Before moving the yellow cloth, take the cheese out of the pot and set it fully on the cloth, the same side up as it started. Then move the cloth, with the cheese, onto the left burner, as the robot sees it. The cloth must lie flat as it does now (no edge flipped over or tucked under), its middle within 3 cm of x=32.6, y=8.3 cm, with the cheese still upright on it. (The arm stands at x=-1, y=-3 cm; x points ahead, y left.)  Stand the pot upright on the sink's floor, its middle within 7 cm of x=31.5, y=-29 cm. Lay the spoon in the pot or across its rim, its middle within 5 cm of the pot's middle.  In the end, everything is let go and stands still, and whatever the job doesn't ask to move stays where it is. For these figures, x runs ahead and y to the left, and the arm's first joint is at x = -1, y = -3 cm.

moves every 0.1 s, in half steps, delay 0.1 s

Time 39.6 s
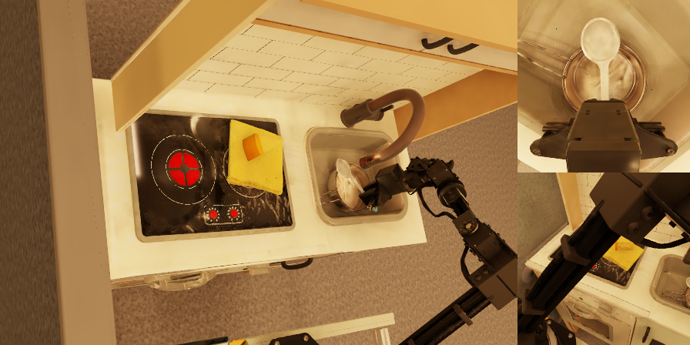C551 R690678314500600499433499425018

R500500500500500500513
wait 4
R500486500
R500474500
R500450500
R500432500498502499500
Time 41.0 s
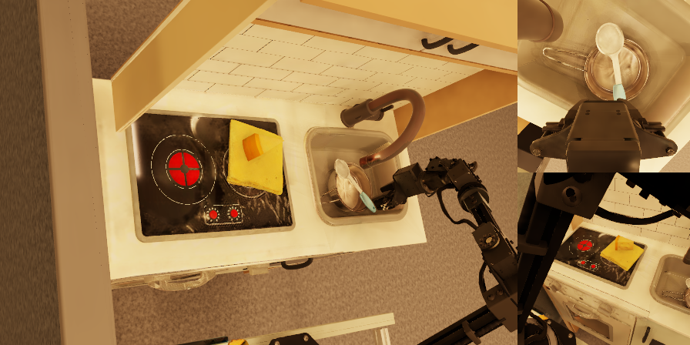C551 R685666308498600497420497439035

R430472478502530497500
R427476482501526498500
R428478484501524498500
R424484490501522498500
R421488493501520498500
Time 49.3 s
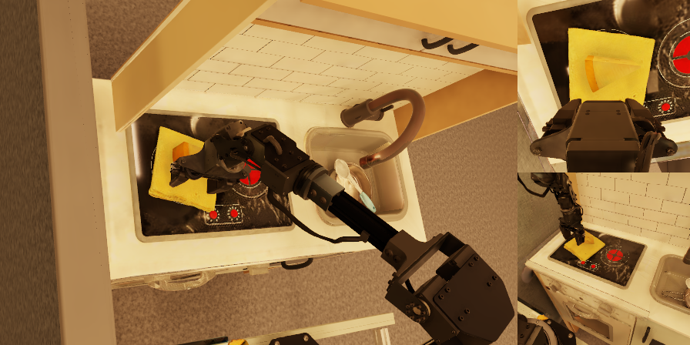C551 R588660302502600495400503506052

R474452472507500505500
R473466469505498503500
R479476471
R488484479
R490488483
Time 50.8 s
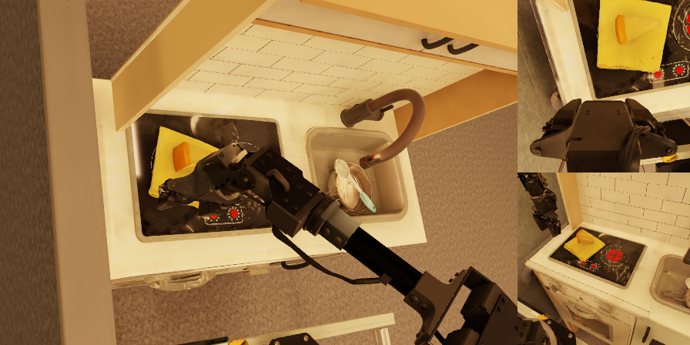C551 R578650291501600498400501506052

R502494501
R502496501
hold
hold
hold
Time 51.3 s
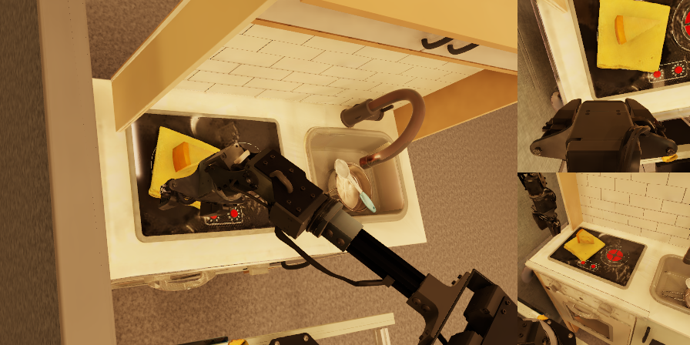C551 R578649291500600499400500506052

hold
hold
hold
hold
hold
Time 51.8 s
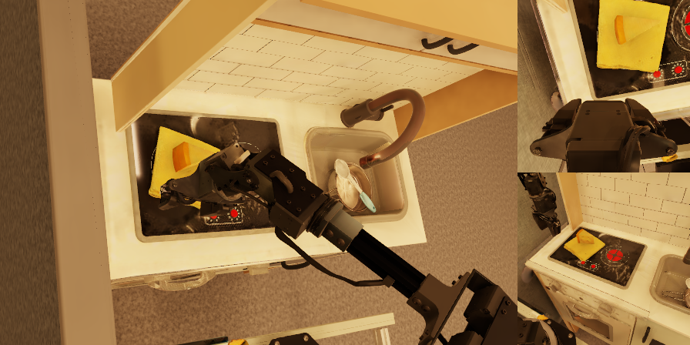C551 R578649291500600499400500506052

hold
hold
hold
hold
hold
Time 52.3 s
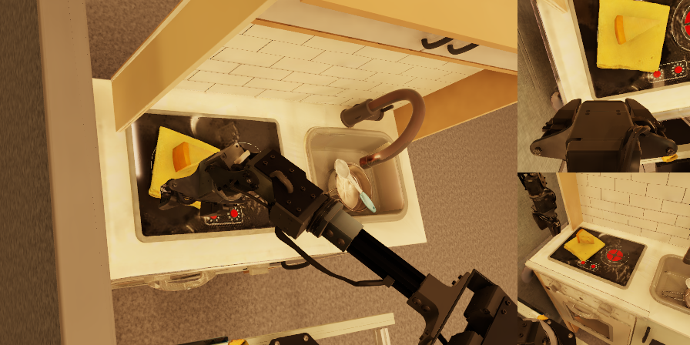C551 R578649291500600499400500506052

done
